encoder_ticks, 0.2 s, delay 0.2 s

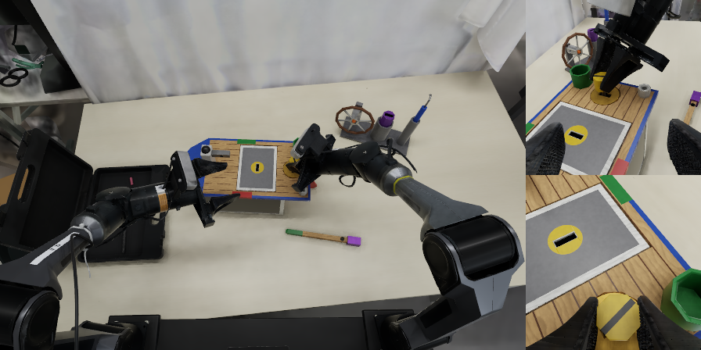R joints 10 103 -60 63 30 -90, 390 -94 149, 40 57 -71, 82 -58 0, 26. L joints -9 89 -39 81 -53 -45, 303 66 229, 37 -86 -34, -93 -37 -5, 71. Camera 0 -11 866, 45 0 -90, -3 -100 -1
2164,3221,1371,2763,2393,1028,26,1945,3060,1600,2967,1440,1537,71

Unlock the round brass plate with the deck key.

2084,3359,1147,2633,2738,856,0,1945,3060,1600,2967,1440,1537,72
